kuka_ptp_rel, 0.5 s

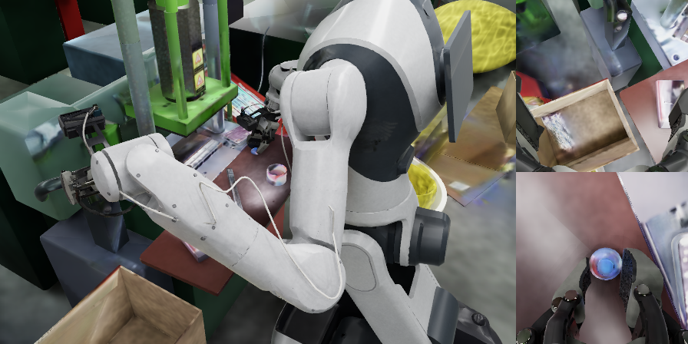R joints -67 -40 48 -112 -46 -20 60, 342 -140 130, 20 43 -88, 91 -42 0, 29. L joints 101 -53 -144 -121 12 -33 -80, 357 445 419, 76 -30 -58, -40 -92 -4, 121. Camera -201 840 922, 38 -69 -62, -87 -48 1

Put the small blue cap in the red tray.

R: PTP_REL {A1 1.31, A2 8.60, A3 4.19, A4 -4.53, A5 8.58, A6 -10.46, A7 0.96}
R: GRIP(0.0)
